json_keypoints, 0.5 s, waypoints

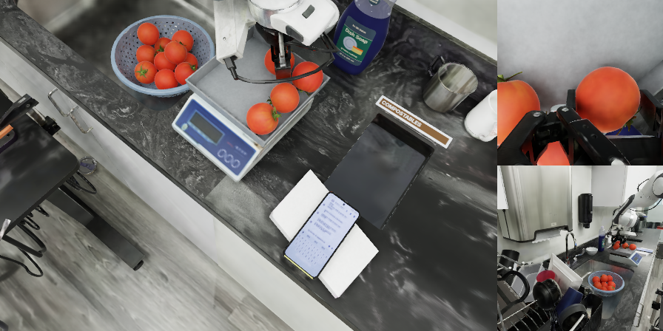R 577 -485 112, 26 0 -96, 71 68 19, 64. Camera 135 -717 672, 35 22 -91, 63 -78 6
{"arm": {"points": [545.3, -484.5, 227.3, 547.3, -513.5, 103.6, 606.4, -456.6, 119.5]}}

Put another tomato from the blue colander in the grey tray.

{"arm": {"points": [536.0, -422.0, 278.6, 539.9, -454.3, 155.8, 585.0, -384.9, 167.3]}}
